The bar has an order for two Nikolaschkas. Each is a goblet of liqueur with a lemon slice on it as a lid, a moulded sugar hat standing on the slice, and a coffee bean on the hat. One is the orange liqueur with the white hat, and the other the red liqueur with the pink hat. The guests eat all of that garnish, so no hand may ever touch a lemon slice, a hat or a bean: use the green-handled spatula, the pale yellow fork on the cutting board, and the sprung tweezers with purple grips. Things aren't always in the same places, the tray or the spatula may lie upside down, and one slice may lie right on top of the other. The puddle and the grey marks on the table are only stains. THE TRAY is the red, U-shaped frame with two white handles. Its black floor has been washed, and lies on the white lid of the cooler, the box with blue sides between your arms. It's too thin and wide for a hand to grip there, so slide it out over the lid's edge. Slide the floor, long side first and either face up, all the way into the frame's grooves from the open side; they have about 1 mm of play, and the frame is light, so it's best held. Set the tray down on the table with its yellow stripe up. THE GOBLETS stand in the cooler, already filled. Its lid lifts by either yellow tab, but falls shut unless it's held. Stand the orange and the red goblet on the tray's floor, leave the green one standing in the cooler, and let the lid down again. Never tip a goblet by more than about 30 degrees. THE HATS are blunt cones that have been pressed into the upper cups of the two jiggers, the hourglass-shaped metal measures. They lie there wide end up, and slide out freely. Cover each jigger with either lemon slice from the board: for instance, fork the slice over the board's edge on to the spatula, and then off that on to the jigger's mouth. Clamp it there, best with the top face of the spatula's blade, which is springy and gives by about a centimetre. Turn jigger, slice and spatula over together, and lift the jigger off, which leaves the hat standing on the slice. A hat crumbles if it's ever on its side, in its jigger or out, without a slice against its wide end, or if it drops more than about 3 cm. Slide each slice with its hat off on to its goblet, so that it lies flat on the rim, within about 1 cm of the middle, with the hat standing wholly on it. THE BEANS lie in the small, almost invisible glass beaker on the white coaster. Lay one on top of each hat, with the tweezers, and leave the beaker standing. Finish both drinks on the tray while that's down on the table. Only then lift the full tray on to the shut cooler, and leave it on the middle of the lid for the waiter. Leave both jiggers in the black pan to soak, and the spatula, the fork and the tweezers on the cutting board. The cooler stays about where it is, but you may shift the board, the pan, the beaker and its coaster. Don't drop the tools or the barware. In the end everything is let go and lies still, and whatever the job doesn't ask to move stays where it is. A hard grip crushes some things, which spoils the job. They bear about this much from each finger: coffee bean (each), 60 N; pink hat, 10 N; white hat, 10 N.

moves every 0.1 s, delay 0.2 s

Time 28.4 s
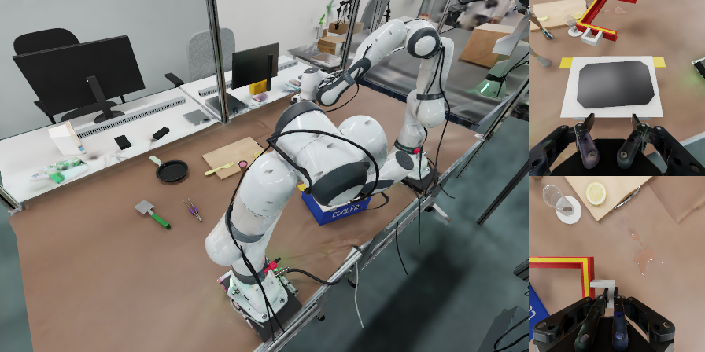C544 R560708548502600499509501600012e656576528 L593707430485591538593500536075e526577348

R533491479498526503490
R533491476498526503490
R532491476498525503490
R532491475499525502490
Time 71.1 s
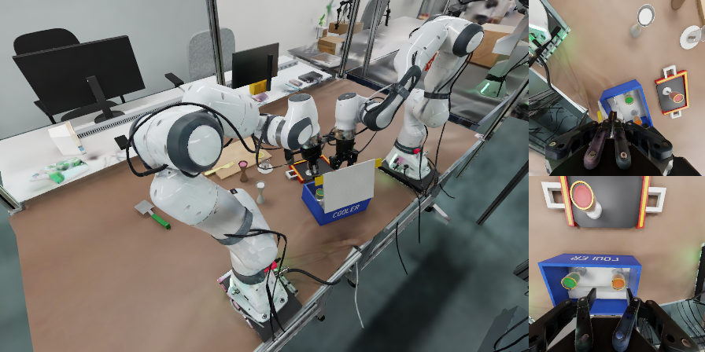C544 R593704464511597479591498540062e674570515 L553679433526596500500500600000e455574353

R512500499502504504500
R513500499502504504500
R513500500502504504500
R511499502502504504500
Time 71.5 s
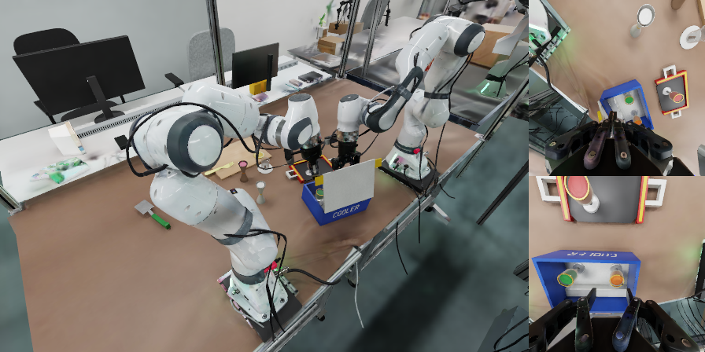C544 R595705462512597479591498541062e675570515 L553679433526596500499500600000e455574353

R508498505502504504500
R506498506503505504500
R506497507503505503500
R506498507503504503500
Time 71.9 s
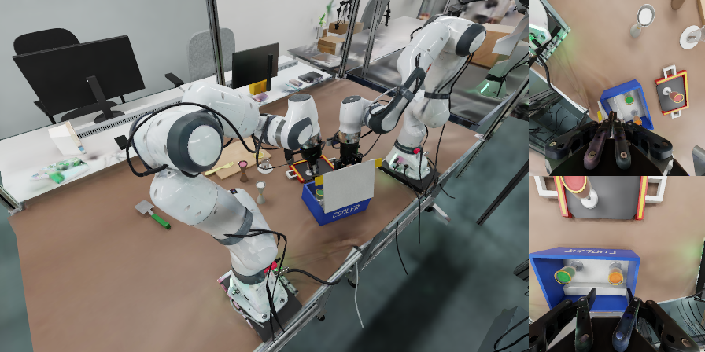C544 R596705461511597479591498541062e675570515 L553679433526596500499500600000e455574353

R506498507503504503500
R506498507502504503500
R506498507502504503500
R506498507502504503500
R506498507503504503500
R506498507503503503500
R505498506502503503500
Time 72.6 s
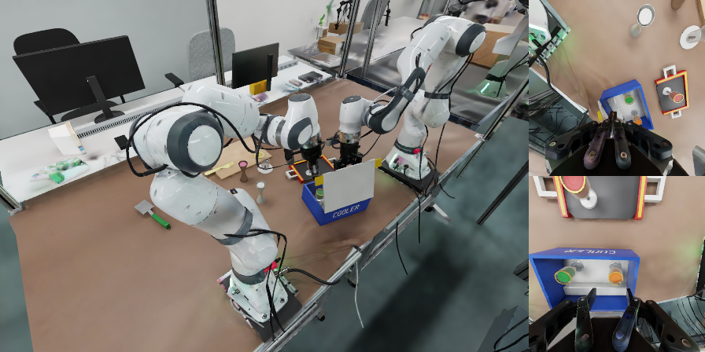C544 R596705461511597479592498539062e675570515 L553679433526596500499500600000e455574353

R504498506502502503500
R503498505502502503500
R503499505502502503500
R503499505502502503500
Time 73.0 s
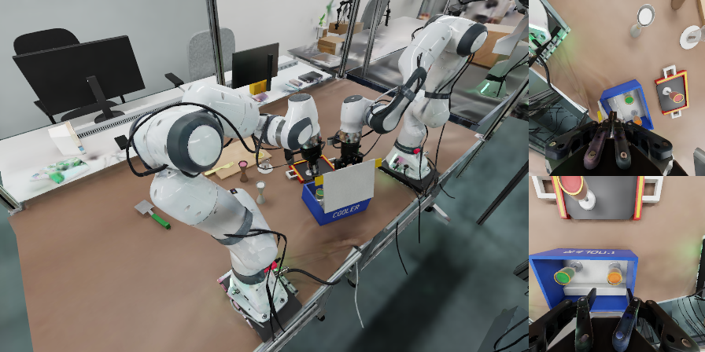C544 R597705461511597479592498539062e676570515 L553679433526596500499500600000e455574353

R503499505502502503500
R503499505502502503500
R503499505502502503500
R504499504502502502500
R503499504502502502500
R502499503
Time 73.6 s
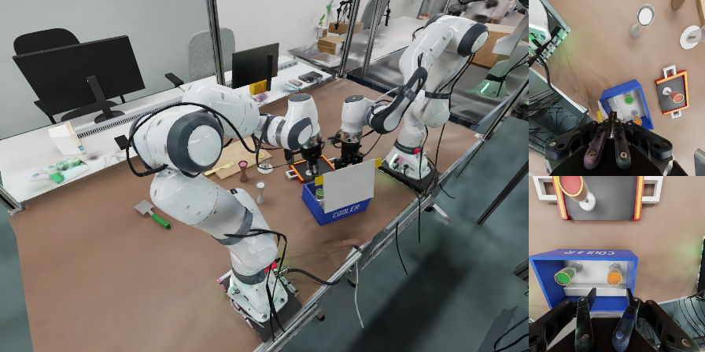C544 R597705462509597479592499539062e677570515 L553679433526596500499500600000e455574353

R502499503
R502499503
R501499504
R501499504
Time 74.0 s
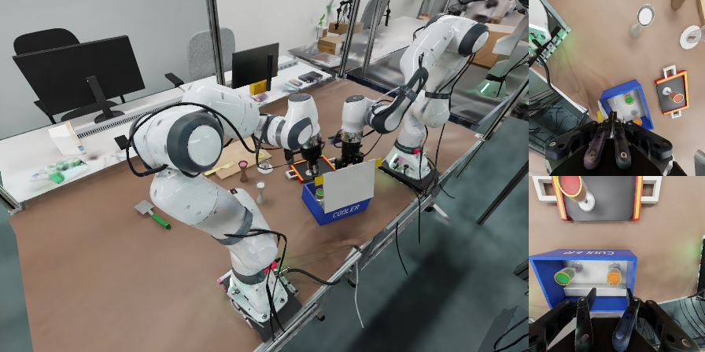C544 R597705462509597479592499538062e678570515 L553679433526596500499500600000e455574353

R501499504
R501499504
R502499504
R502500503
R502500503
R501500503
R500500502
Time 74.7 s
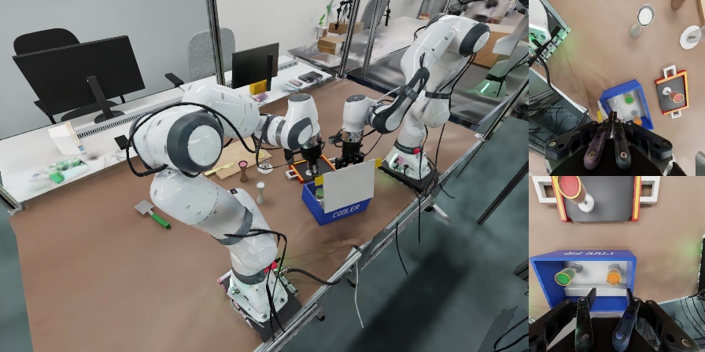C544 R597705462508598480593500537062e679570515 L553679433526596500499500600000e455574353

R500500502
R500500502
R500500502
R500500502
R500500502
R500501502
R500501502
R500501502
R499500502
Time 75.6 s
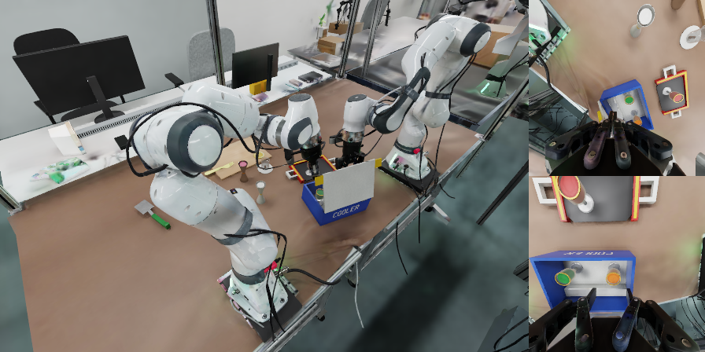C544 R598705462508598480593500537062e679570515 L553679433526596500499500600000e455574353

R499500502
R500510500502499501500
R501520499503499501500
R501529498504499501500
R501535496503500500500
R499530496
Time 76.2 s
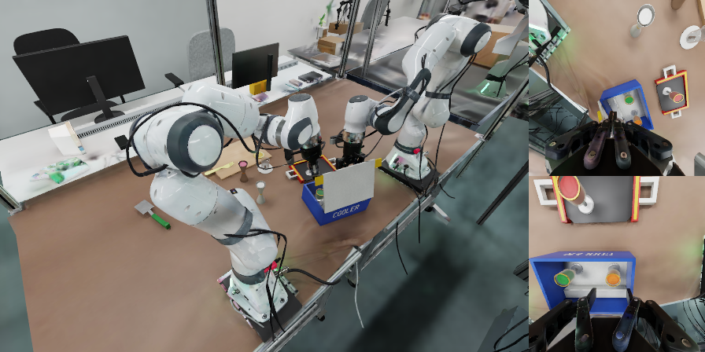C544 R598707462505598482593502537062e678570514 L553679433526596500499500600000e455574353

R498529496
R497526496
R496524497
R497520497
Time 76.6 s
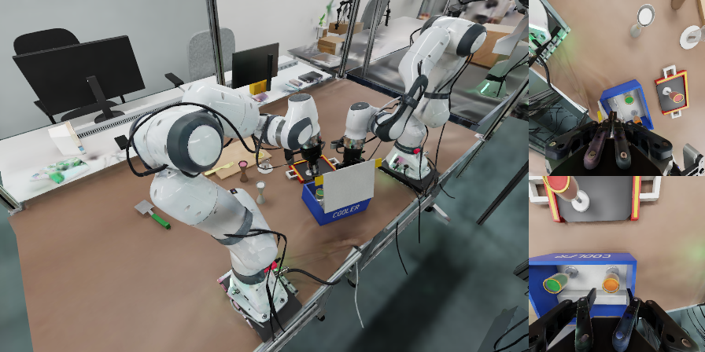C544 R599714462505598483593501536062e674571513 L553679433526596500499500600000e455574353

R497519497
R497517497
R497517497
R497518497
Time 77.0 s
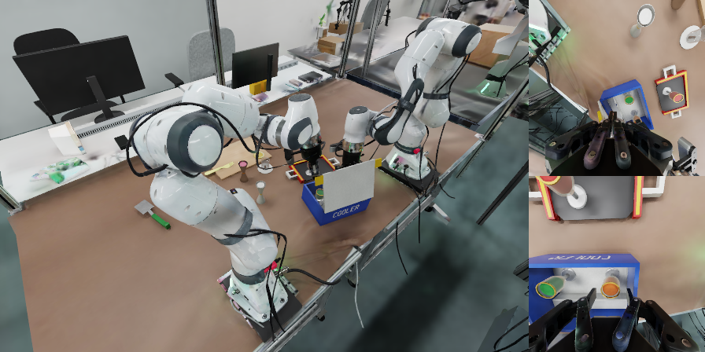C544 R599717462505598483593501536062e670571513 L553679433526596500499500600000e455574353

R498519497
R498517498
R499515498
R498512498
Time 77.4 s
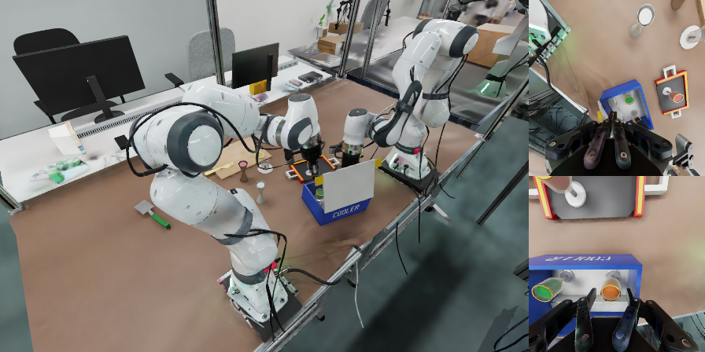C544 R598720462505598483593502536062e667572513 L553679433526596500499500600000e455574353

R498510498
R498509498
R498509498
R498509498
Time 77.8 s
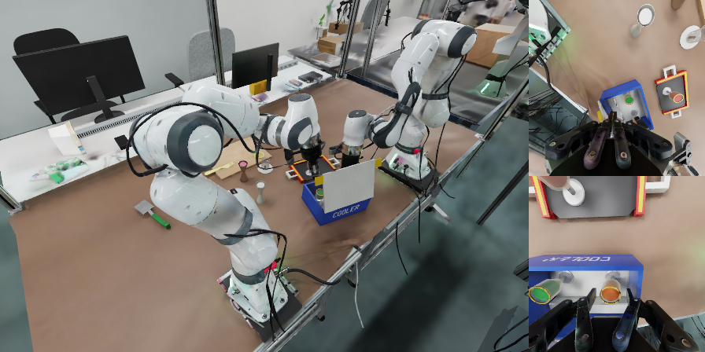C544 R598721462505598483593502536062e666572512 L553679433526596500499500600000e455574353

R498508498
R498507498
R498504499
R498502499
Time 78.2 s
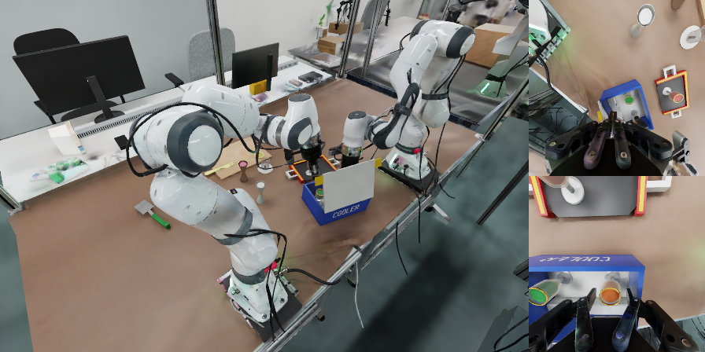C544 R599722461506598484593501537062e665573512 L553679433526596500499500600000e455574353

R497500500
R497499500
R497499500
R497499500
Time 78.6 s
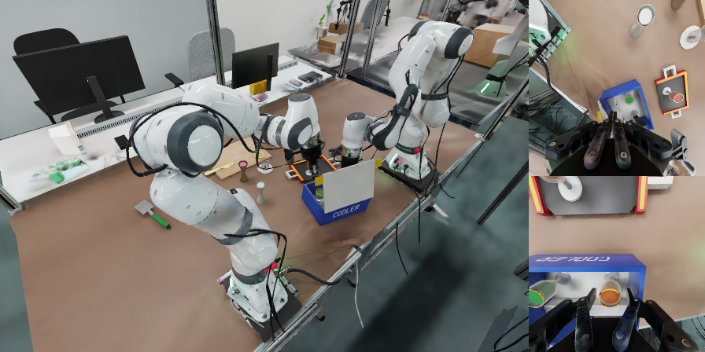C544 R599723461506598484593500537062e663573512 L553679433526596500499500600000e455574353

R497499500
R497499500
R497499500
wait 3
R502500499
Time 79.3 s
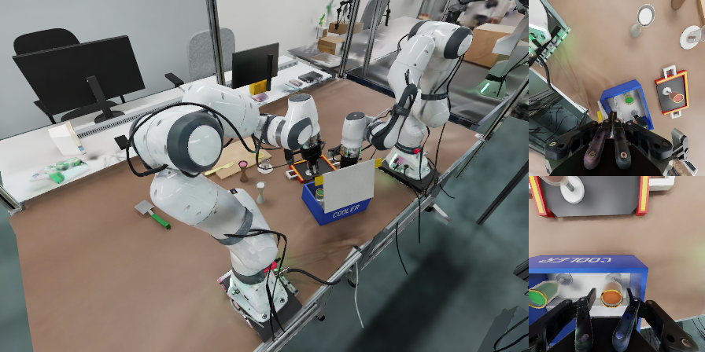C544 R598723461506598483593501536062e663573512 L553679433526596500499500600000e455574353

R502499500
hold
hold
hold
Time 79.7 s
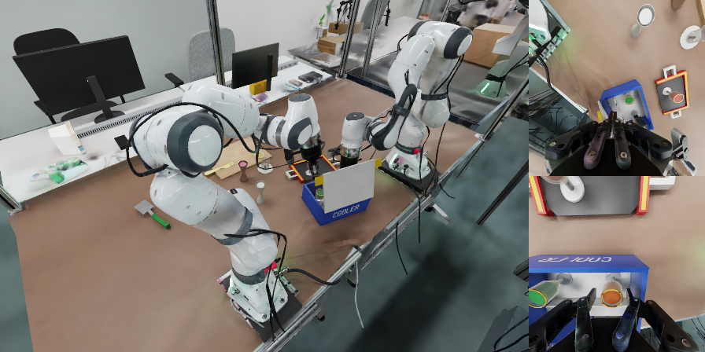C544 R598723461506598483593500537062e663573512 L553679433526596500499500600000e455574353

R501499500500499500460
R501499500500499500460
R501499500500499500460
R500499501500500500460
R500499501500500500460
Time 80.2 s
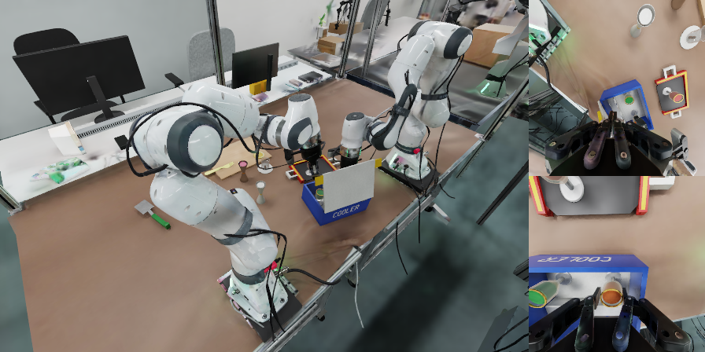C544 R598723461506598484593500537043e663573512 L553679433526596500499500600000e455574353

R500499501500500500460
R500499501500500500460
hold
hold
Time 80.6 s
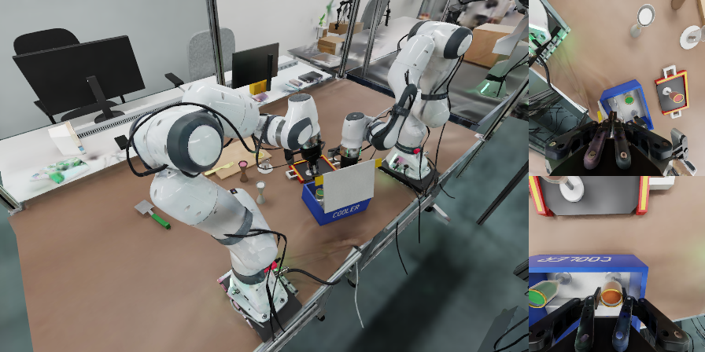C544 R598723461507598484593500537043e664573512 L552679433526596500499500600000e455574353

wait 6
R500485500
R500471500
R500455500
R500443501
R501437502
R502436502
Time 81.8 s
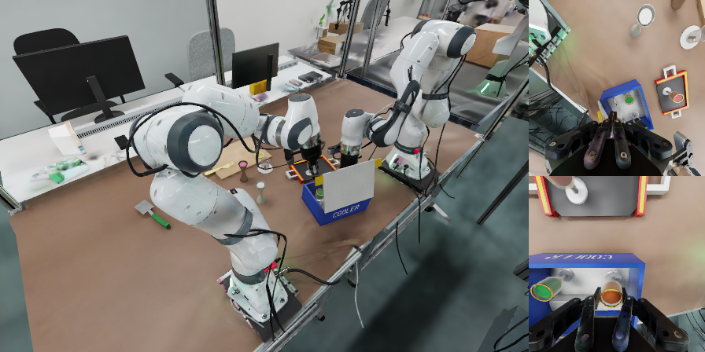C544 R597715461508598484592498538043e670572513 L552679433526596500499500600000e455574353

R498447513
R493459523498502501490
R492474524498502501490
R488486530
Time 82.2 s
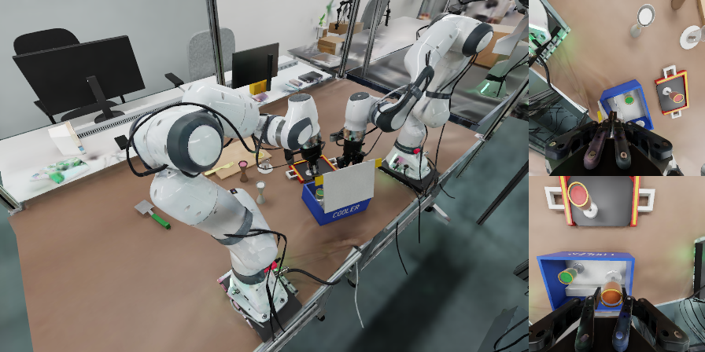C544 R597698464507599486593499538043e682569515 L552679433526596500499500600000e455574353

R485494535
R483498540
R481499544
R480499545
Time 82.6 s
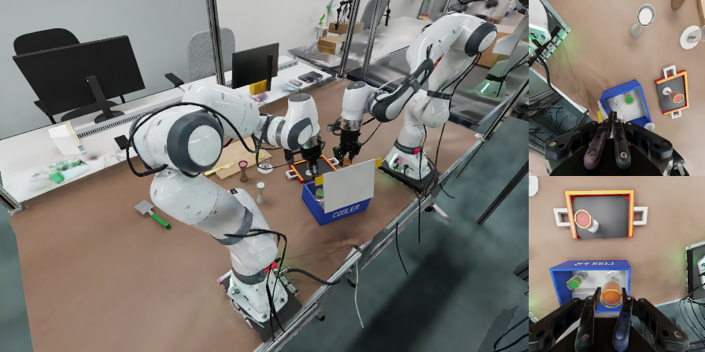C544 R593695474506599485593500536043e686569517 L552679433526596500499500600000e455574353

R479498545
R485499531
R484501530
R482504532
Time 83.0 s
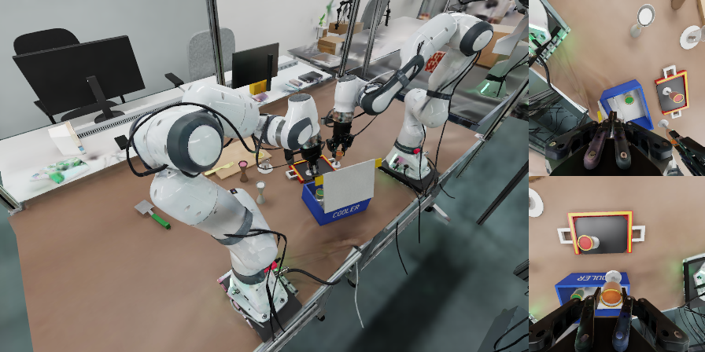C544 R588694488506599484594500535043e685569519 L552679433526596500499500600000e455574353

R480506536
R478514539
R478522539
R480524532
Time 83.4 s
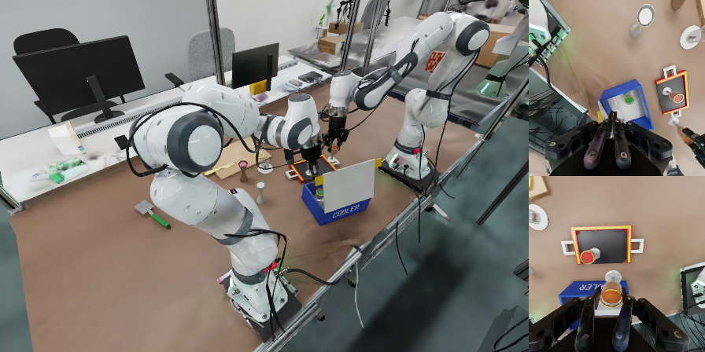C544 R584694498505599484594501535043e683569520 L552679433526596500499500600000e455574353

R480531528
R479536526
R481532520
R482535521
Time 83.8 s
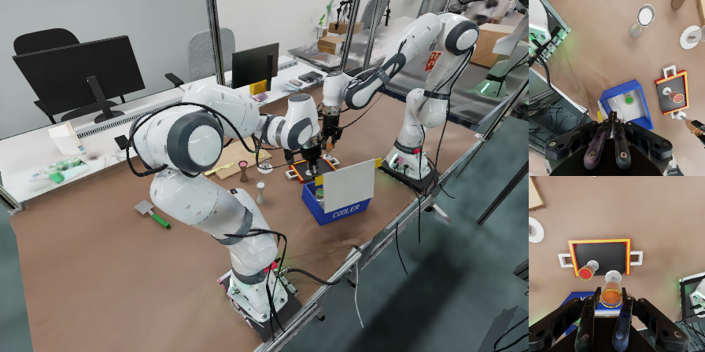C544 R581701508507598484593499535043e676570522 L552679433526596500499500600000e455574353

R482534521
R483532520
R484529518
R485526515
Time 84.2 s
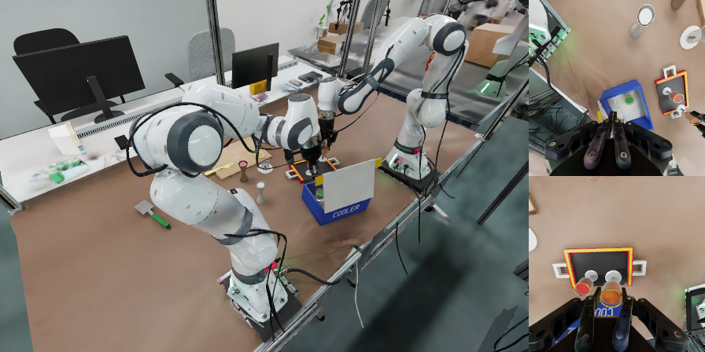C544 R578710514507598484593499536043e667572523 L552679433526596500499500600000e455574353

R486522513
R488519511
R489516510
R490515509
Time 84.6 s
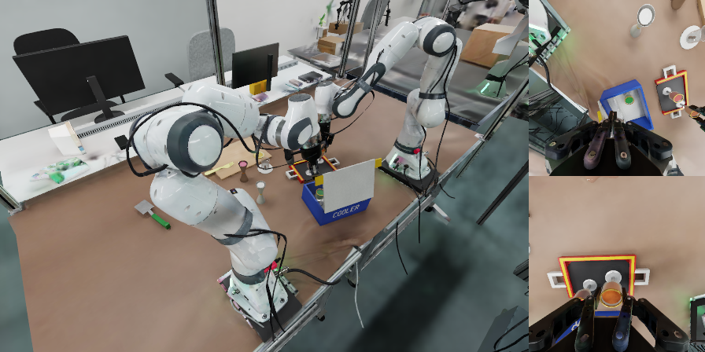C544 R576716517507598484593499536043e661573525 L552679433526596500499500600000e455574353

R491512507
R492512505
R492513504
R493514504
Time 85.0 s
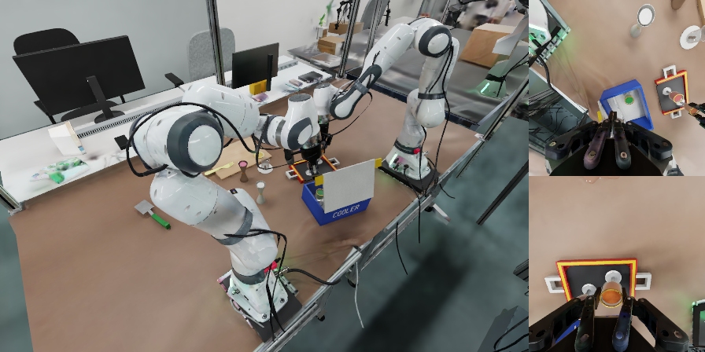C544 R575718519508598484593499536043e658575525 L552679433526596500499500600000e455574353

R493513503
R493510503
R493508503
R493506503
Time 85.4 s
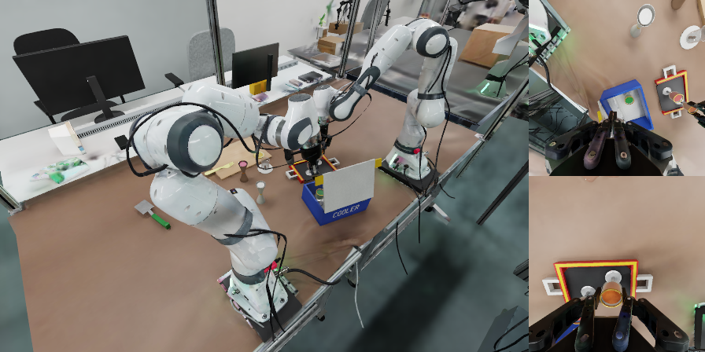C544 R575720519508598484593499536043e657575525 L552679433526596500499500600000e455574353

R493505503
R494505503
R494506503
R494506503
R494506503
R494506503
R494506503
R495505502
R497504500
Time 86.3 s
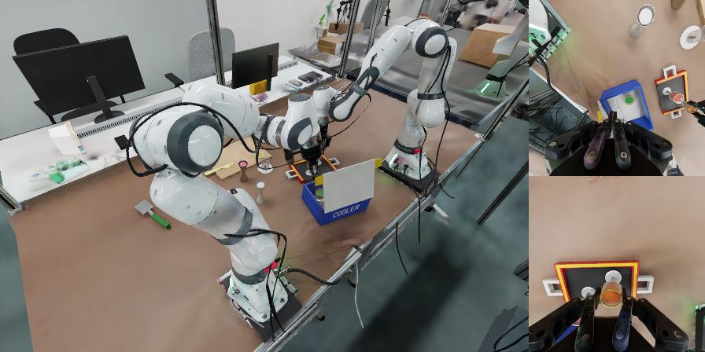C544 R574721520507598484593500537043e656575526 L552679433526596500499500600000e455574353

R498502498
R499501497
R499501497
R499501497
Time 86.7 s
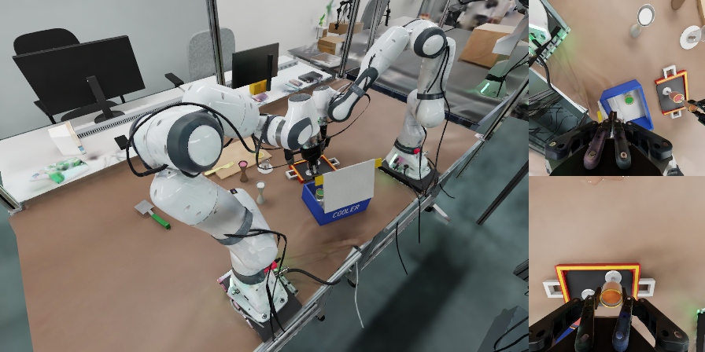C544 R573722521506599484593500537043e655576526 L552679433526596500499500600000e455574353

R499501497
R500501497
R500501498
hold
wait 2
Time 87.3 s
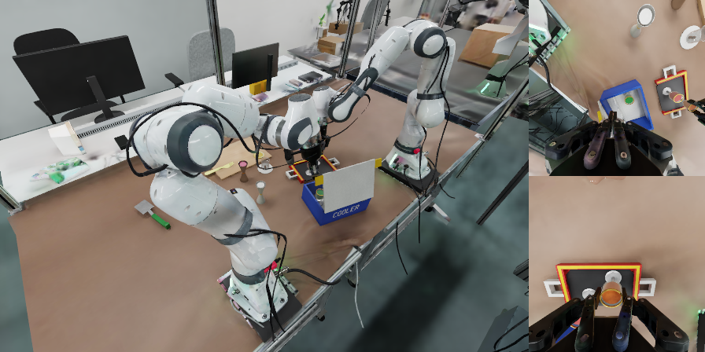C544 R573722520506599484593500538043e655576526 L552679433526596500499500600000e455574353

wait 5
R501501499500501499527 L499502504500503499500
R501501499500501499527 L497504507500505498500
R501501499500501499527 L496506511499508498500
R500501499500501500521 L496508513499509497500
R499486500500501500509 L499508514499509496500
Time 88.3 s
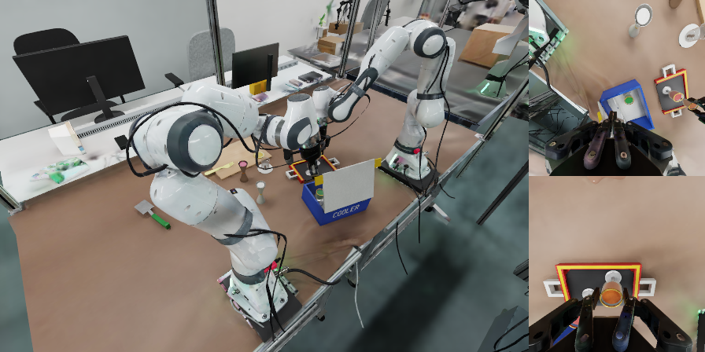C544 R574722520507598484593500538061e655576526 L551679434527596500504499600000e455574353

R499472501 L502508514499510496500
R497458502499502502475 L503508514499510497500
R497446503499502503475 L503508515498510497500
R501453503499502503476 L505506512498507498500
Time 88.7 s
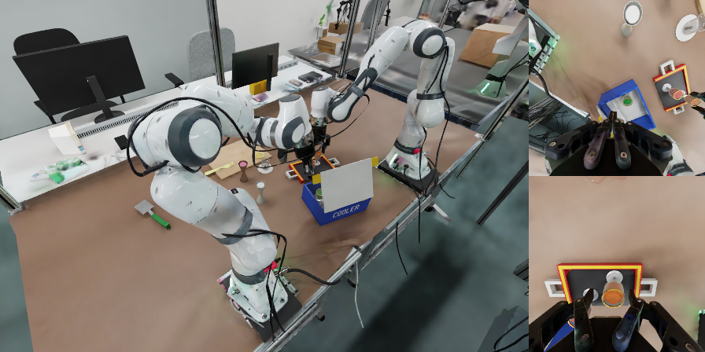C544 R571720520506599484593501538069e656575526 L549682437531595497513499599000e454574356

R494455505496505508491 L504507512498507499500
R486459507494507512500 L504507511499508499500
R488468507494507512500 L504506510499507499500e507499519
R483470510493507515500 L504507510498508498500
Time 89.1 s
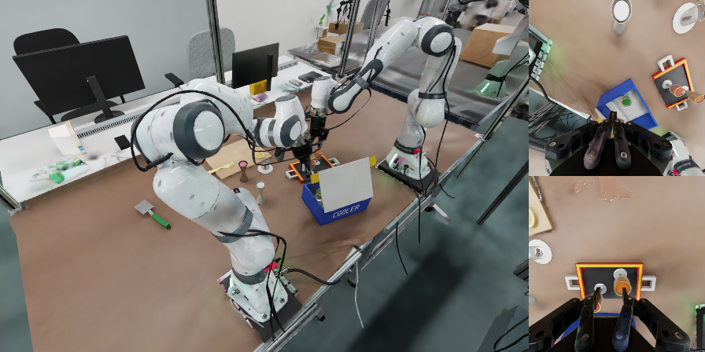C544 R566708521498598482593508535045e662573525 L548684440532594494521499598000e455574360

R479470511492508518500 L503508511498509498500
R486475509494506515500 L503507509498507498500
R485473511494506516500 L503508509498507499500
R482470511493507518500 L502508509497508499500
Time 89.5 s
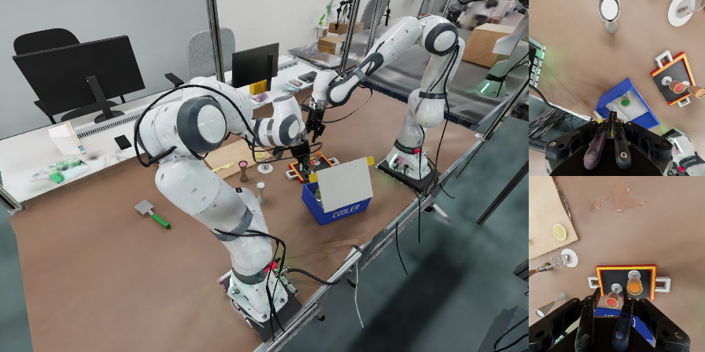C544 R557701524481595476593525527045e665572526 L547686443534594492528498596000e455574364

R488473509494506515500 L503507507498507499500
R486472511494507516500 L502509508497508499500
R481469512493508518500 L502510508497509499500
R487474509495506514500 L502508506497508500500
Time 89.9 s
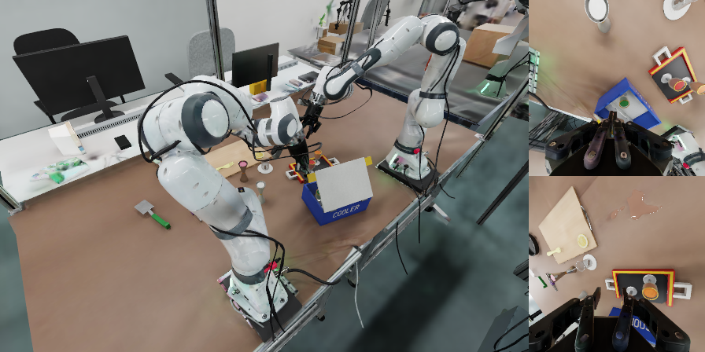C544 R549696527465589472589541519045e666572526 L547688445536593489534498594000e456575368

R484474510494506515500 L501509505496509500500
R477471509493506517500 L501510505496510500500
R470468511492507520500 L500512506496511500500
R465468514492507521500 L499514507496512500500
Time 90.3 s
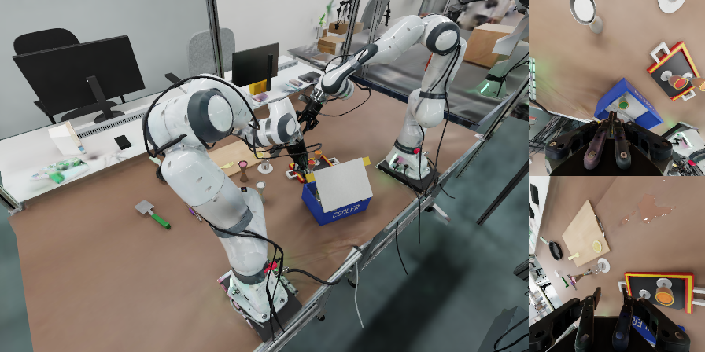C544 R543690530450581469583555510045e667572526 L546691447537592486542497591000e458575372

R461471516491508521500 L499515507496512500500
R458474517491508521500 L499515507495513499500
R454477518490507522500 L499515506495513500500
R451479519489507522500 L499514505495512500500
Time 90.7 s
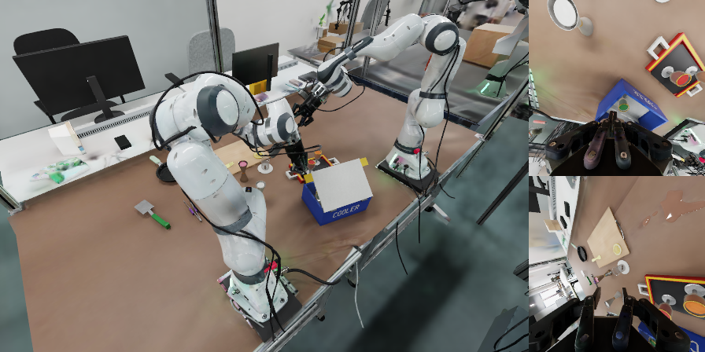C544 R533682533432565468570572499045e665572527 L545695450538590480551497586000e460576378

R462484517492505517500 L500510502496509501500
R462484518492506517500 L500509500496509500500
R459482518491506519500 L499510499496510500500
R467483514493505516500 L499509497496508500500
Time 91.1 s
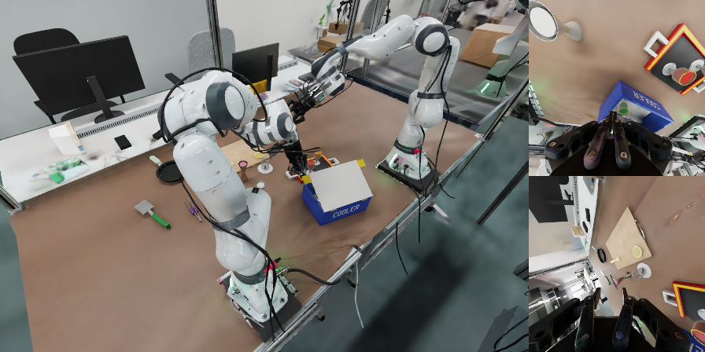C544 R522679537419549466555583488045e659575529 L545699453538589476559497581000e462577384

R468484516493505515500 L499511497495510500500
R468483516493506515500 L499513497495512500500
R476485512495505512500 L498518497494513499500
R484489510497503508500 L499521498494512499500
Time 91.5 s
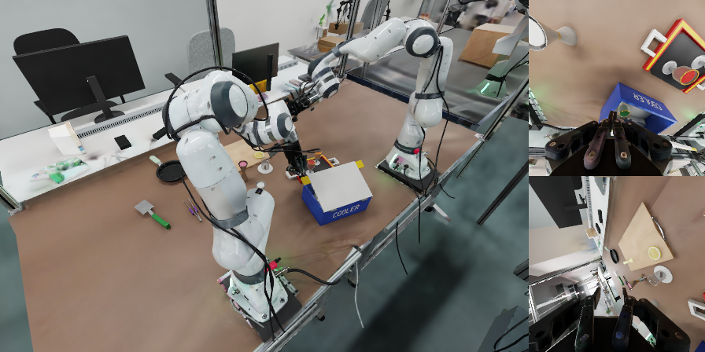C544 R513675540412533467541588479045e653578532 L544702455536589473565497576000e464579389

R492491507499502505500 L501524497494510498500
R495489506500502504500 L502526496493508497500
R497489505500502504500 L503527494493507497500
R498489505500502503500 L503527493494506497500
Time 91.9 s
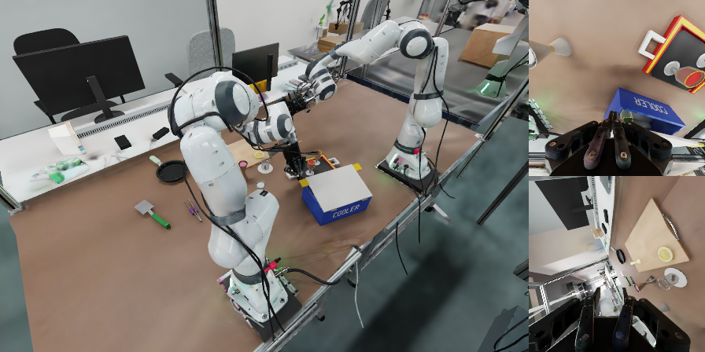C544 R509675541410529467537590476045e650579533 L542707457533589469571498570000e464582394

R498490504500502503500 L504522493494505498500
R498490504500502503500 L503520494495504499500
R499491504500502503500 L502519495496503500500
R499491504500502503500 L501518495497503500500
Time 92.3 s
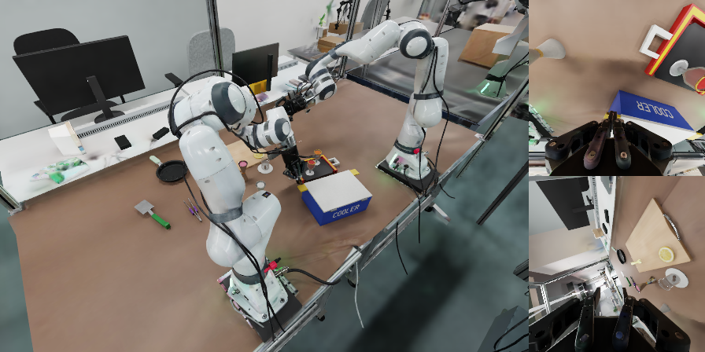C544 R509675541410528467537590476045e650579533 L543712457534588466573498568000e461586400

R499491504500502503500 L502518495497502500500
R499491504500502503500 L502519494497502500500
R499491504500502503500 L503520493497502500500e500511514
R499492503 L504521493497502500500e501512515
